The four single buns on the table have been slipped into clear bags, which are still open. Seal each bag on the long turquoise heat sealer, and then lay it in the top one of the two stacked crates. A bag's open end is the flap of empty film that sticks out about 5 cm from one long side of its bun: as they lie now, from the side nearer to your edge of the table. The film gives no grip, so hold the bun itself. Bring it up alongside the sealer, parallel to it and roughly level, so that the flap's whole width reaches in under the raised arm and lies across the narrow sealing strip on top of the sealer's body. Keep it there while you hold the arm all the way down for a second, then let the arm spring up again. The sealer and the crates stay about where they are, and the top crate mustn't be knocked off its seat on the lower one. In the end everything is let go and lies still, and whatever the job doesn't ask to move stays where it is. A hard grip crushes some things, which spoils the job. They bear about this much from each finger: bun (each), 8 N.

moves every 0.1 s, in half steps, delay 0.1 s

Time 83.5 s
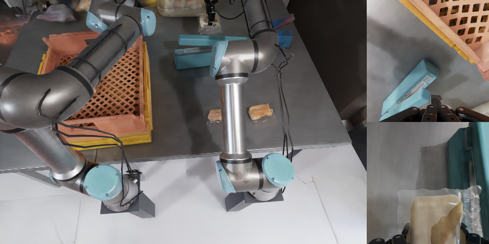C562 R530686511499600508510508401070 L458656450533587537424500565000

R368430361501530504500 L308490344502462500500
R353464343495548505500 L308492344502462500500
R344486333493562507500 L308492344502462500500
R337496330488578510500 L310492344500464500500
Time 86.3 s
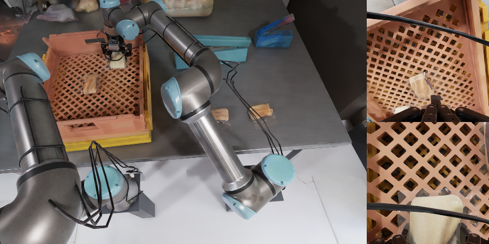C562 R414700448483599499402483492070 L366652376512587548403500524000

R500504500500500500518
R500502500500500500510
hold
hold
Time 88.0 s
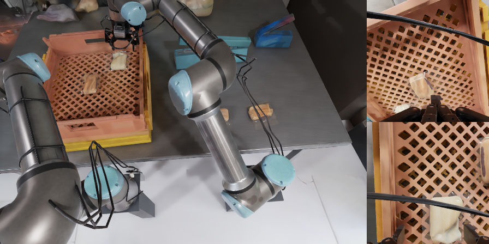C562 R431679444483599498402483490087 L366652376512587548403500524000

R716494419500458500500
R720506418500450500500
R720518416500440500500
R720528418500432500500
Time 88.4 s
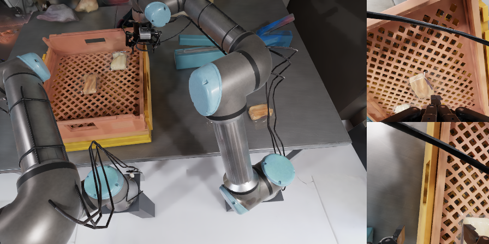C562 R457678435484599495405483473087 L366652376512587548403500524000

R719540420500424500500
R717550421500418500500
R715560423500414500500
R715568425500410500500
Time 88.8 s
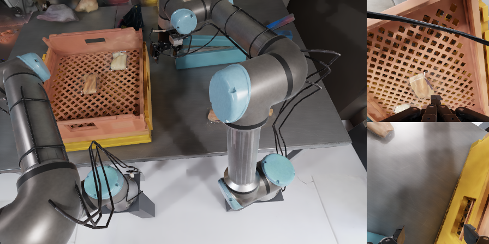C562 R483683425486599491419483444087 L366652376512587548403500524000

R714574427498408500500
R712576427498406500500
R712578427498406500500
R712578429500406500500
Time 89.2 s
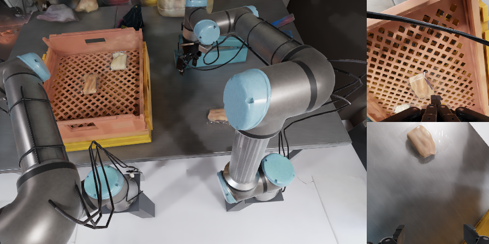C562 R509692417491599486446483418087 L366652376512587548403500524000

R712578429500408500500
R712578429500410500500
R712578429500416500500
R712578429498420500500
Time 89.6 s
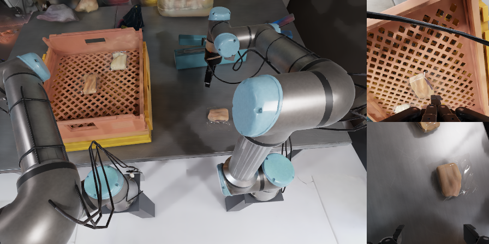C562 R534701409497599484480484403087 L366652376512587548403500524000

R712578429498428500500
R712578429498434500500
R710578428498444500500
R710578428500452500500
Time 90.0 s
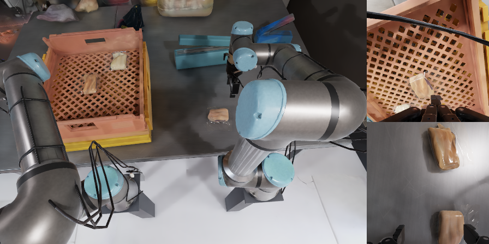C562 R560710401502599483509483402087 L366652376512587548403500524000

R691572433500464500500
R674564439500472500500
R635550451500482500500
R603538462500490500500
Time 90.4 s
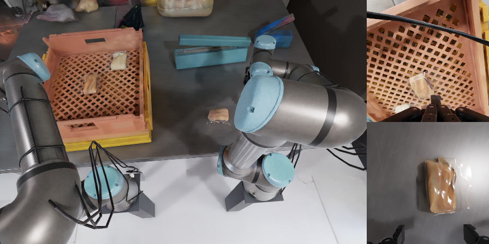C562 R582719393504599484524483404087 L366652376512587548403500524000

R567526474
R539516486
R522508491
R511504496
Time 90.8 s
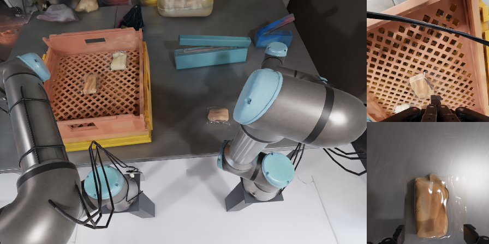C562 R590721390505599484526483405087 L366652376512587548403500524000

R506502499
hold
hold
hold
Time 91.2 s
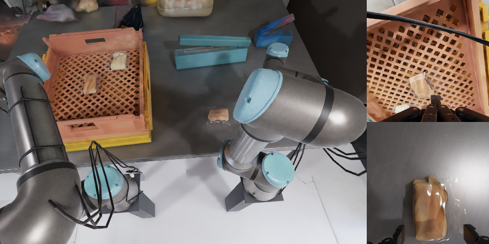C562 R591722390505599484526483405087 L366652376512587548403500524000

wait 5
R506508501
R514518502
R528540502500504500500
R540558502498508500500
R538568500498508500500
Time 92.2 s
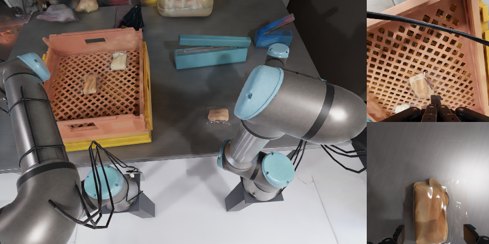C562 R593724391505599484525483405087 L366652376512587548403500524000

R533570497500506500500
R521564493
R513556492
R507538493500502500488
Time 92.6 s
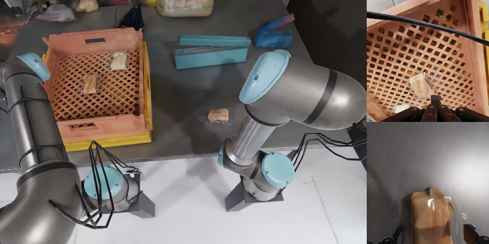C562 R597732390504599484523483404087 L366652376512587548403500524000

R503522494500502500488
R501510496500500500481
R501500496500500500481
R500498498500500500487
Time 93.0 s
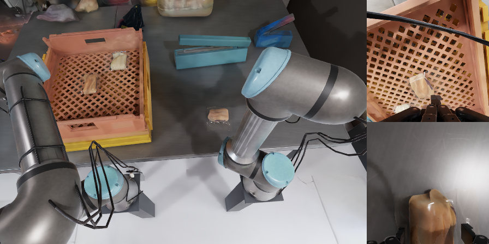C562 R597735390504599484522483404075 L366652376512587548403500524000

R500498498500500502493
hold
hold
hold
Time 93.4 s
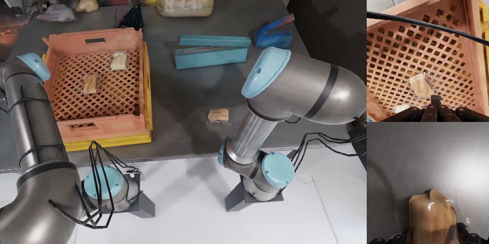C562 R597735390504599484522483404069 L366652376512587548403500524000

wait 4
R500486500
R500474500
R497436506
R494404513
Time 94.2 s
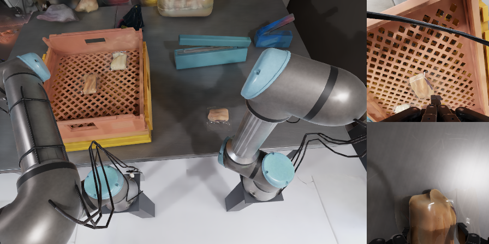C562 R597733390503599484523483404069 L366652376512587548403500524000

R474374549502502498500 L511500508
R453356582 L520502515
R430362620506504499500 L548502540
R413372652508504501500 L574504558500502500500
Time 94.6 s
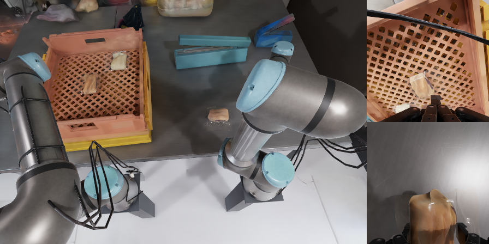C562 R594718396504599484522484404069 L368652378512587548403500524000

R400386672510506502500 L607504588500506500500
R394398683512506502500 L634504611500510500500
R389402689514508502500 L656504628500514500500
R386406692514508502500 L670504639500518500500
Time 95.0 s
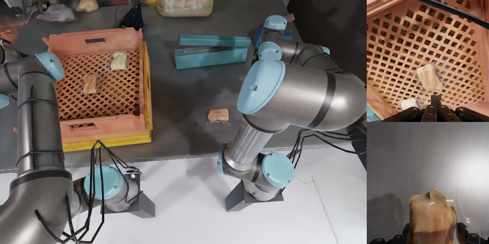C562 R583704417503599489520489403069 L381652388513587548404500527000

R386408694516508503500 L677506644500522498500
R386410696516508503500 L683506647500524498500
R385416698516510503500 L685504649500528500500
R387424701516510503500 L685504649500530500500
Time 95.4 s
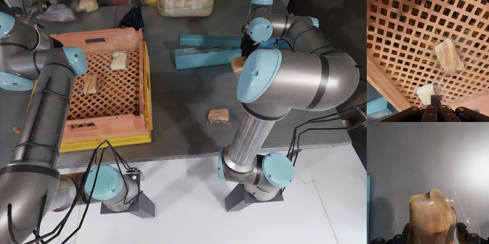C562 R570693441502600495516495401069 L401653406518587547406500535000

R388438705516510503500 L685504649500532500500
R388450709516508503500 L685504649500534500500
R389466713516508503500 L685506649500536500500
R391478715514508502500 L685506649500536500500
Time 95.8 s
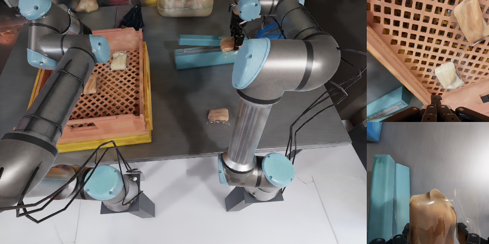C562 R557685465501600502513502401069 L423654424524587544412500548000

R392488718512506502500 L685506649500536500500
R392494718510506502500 L687506649500538500500
R395506712508504501500 L687506649500536500500
R398518705506504501500 L687506649500536500500
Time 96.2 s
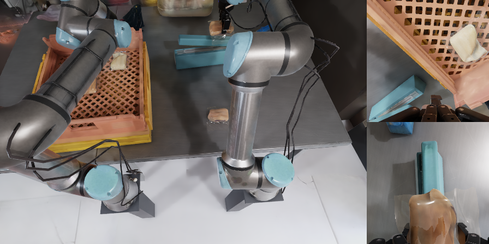C562 R544682492500600507510507401069 L445654442530587540420500560000

R419556661500502502500 L687514645500534500500
R438594622494502501500 L686520643500532500500
R460628575484500499500 L685542637500530500500
R475650543478500498500 L684562631500528500500
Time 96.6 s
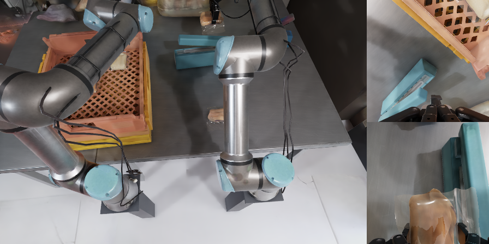C562 R535689511499600507509507401069 L467656460535587535429500571000

R488648512478500498500 L676592617500524500500
R495640493480500497500 L670616604500520500500
R501614468472500498500 L647626582500516500500
R504590450464500496500 L627630565500510500500
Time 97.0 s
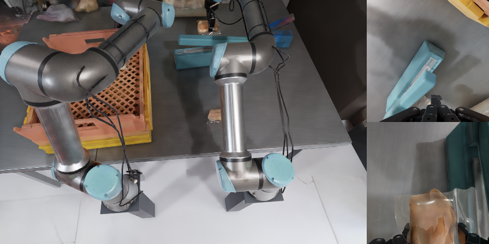C562 R534705513500600498509498400069 L487667474538587531436500577000

R505566444464500496500 L596610544500506500500
R505546442466500497500 L570588529
R505530456476500496500 L544558517
R503520470484500497500 L527536510
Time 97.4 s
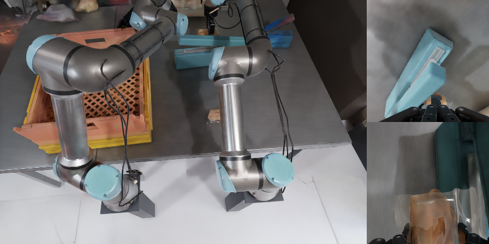C562 R534712506501599484509484402069 L498679479539587530438500579000

R503514484492500499500 L515518506
R499510492 L508510503
R499508496 L506504501
R498508498 L504502501
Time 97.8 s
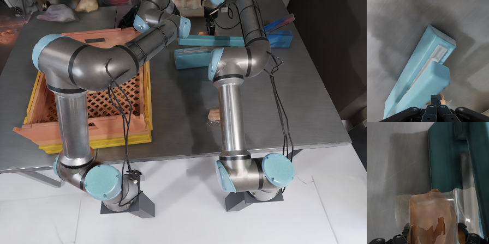C562 R535713504502598481509481402069 L499682480539587530438500579000

R500504500
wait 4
L498510500
L498522500
L496550499
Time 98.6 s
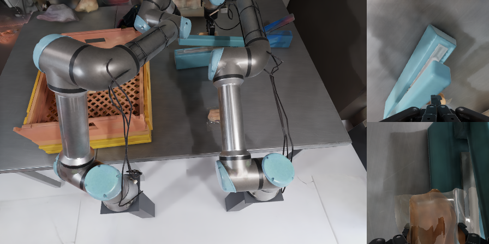C562 R535714504502598480509480402069 L500682480539587531438500579000

L492580497
L492598499
L490610498
L490598498
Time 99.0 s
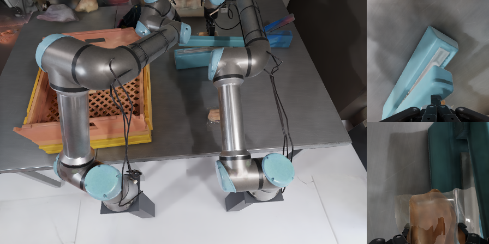C562 R535713504502598481509481402069 L500691480539587531438500579000

L492582497
L494560497
L494544497
L496530497
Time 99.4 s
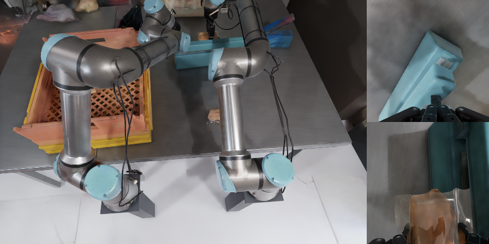C562 R535714504502598481509481402069 L499700480539587531438500579000

L496520497
L496512497
L496508497
L496508497
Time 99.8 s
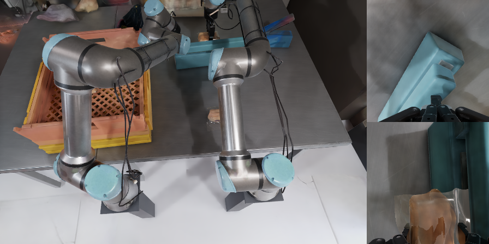C562 R535714504502598481509480402069 L499701480540586531438500579000

L496508497
L496508497
L496508497
L496508497
L496508497
L496508497
L496508497
L496508497
L496508497
L496508497
L496508497
L496508497
L496508497
L498496498
L498482498
L500442498
L504404499
L495350495
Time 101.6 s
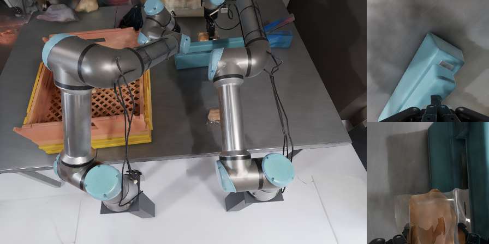C562 R535714504502598480509480402069 L499698480539587530438500579000

L485314492
R498496512506500501500 L456298473500496500500
R496492524510500500500 L428292456500494500500
R493476545526500502500 L390316428500488500500
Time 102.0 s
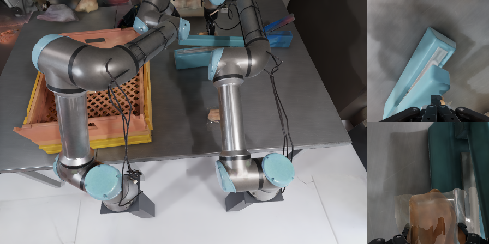C562 R534714505502598481509481402069 L497677478539587530438500578000

R490456565540500502500 L363340405502484498500
R489416559540500504500 L340384383502480498500
R489378545536500504500 L323422366500476500500
R488336524534500503500 L315454355500474500500
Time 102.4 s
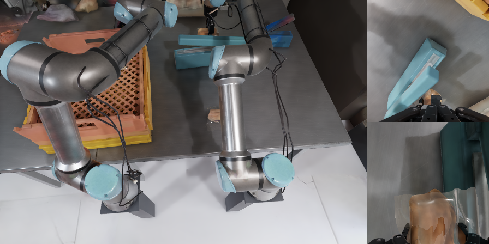C562 R534708511501600495509495401069 L480659467537586534433500574000

R487304508532500503500 L311472350500470500500
R456312469526502502500 L310484346500468500500
R430328432520504501500 L308490346500466500500
R396376392510516502500 L308492346500464500500
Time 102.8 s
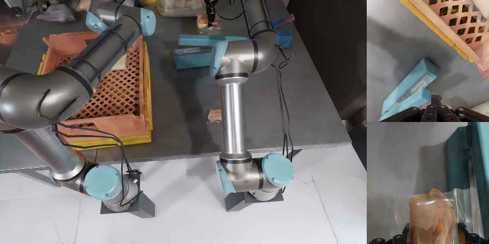C562 R531687511499600507509507401069 L458655449533587538424500565000

R370420364504524503500 L308494346500462500500
R355454345497540506500 L308494344500462500500
R346478334495552507500 L308494344500462500500
R341488329492566509500 L308496344500464500500
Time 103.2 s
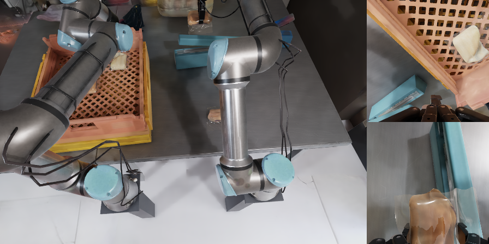C562 R517678498499600509500509400069 L438654434527587542416500554000

R337494328490578511500 L308496344500464500500
R335496330488588510500 L308496344500466500500
R333498331486596512500 L311496342500468500500
R330498335486602512500 L311496342500470500500
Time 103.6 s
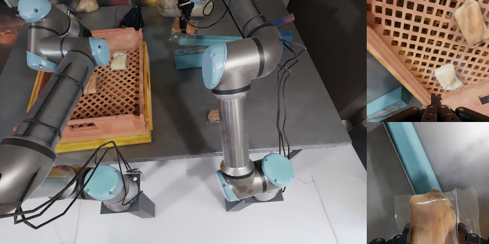C562 R495677475497600505465503407069 L412653413520586546408500540000

R325498338484604514500 L313496342500472500500
R323496342484606514500 L313496342500476500500
R320496344484606514500 L315496343500480500500
R316496347486604514500 L329496355500484500500
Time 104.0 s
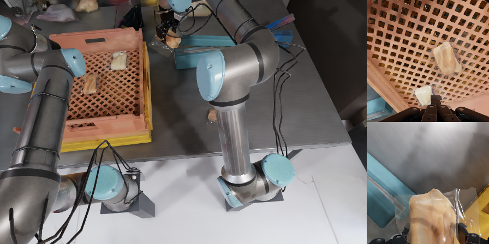C562 R477677458493600501432496426069 L391653397515586548405500530000

R313496351486600512500 L345496366500488500500
R311496354486592512500 L379496394500492500500
R310496358488586510500 L408494418
R308498360488574510500 L440496446
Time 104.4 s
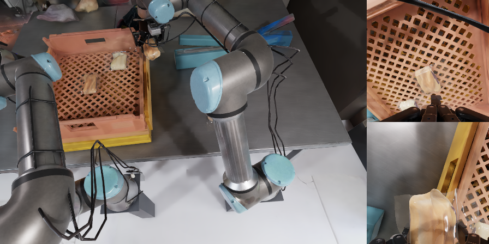C562 R455677440488599499409488461069 L372652382512587549403500525000

R307500362491564509500 L465498468
R316530369493546507500 L480500483
R325558377495532505500 L491500491
R366592404498520502500 L497500495
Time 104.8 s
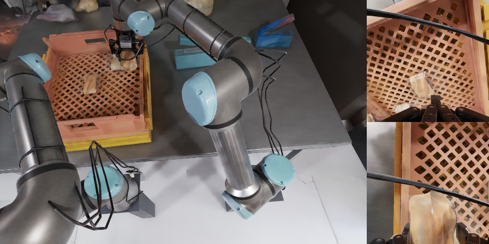C562 R429679422484599499402484489069 L367652377512587549403500524000

R402618430498512502500
R440616456498506500500
R468608475
R484586487
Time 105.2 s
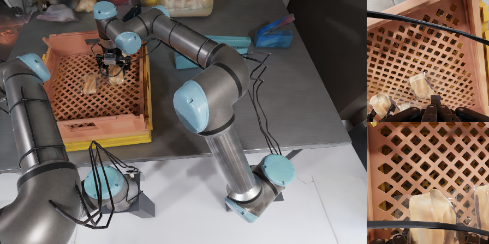C562 R418692414483599499402483494069 L366652376512587549403500524000

R493570495
R496548497
R498534498
R500520498500500500519
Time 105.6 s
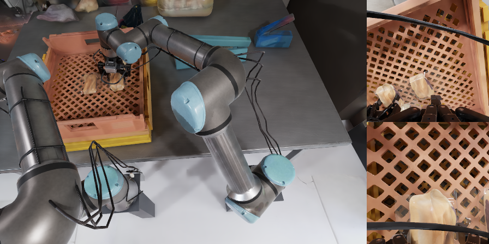C562 R417699414483599499402483494069 L366652376512587549403500524000

R500512498500500500519
R500506498500500500519
R500504500500500500519
R500502500500500500511
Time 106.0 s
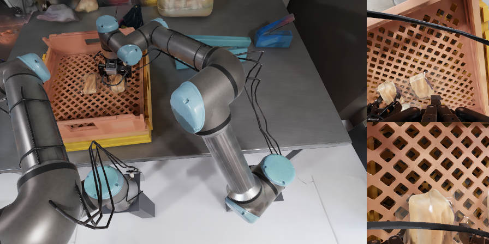C562 R417700414483599499402483494088 L367652376512587549403500524000

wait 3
R502488500
R504476501
R512442500
R520406503
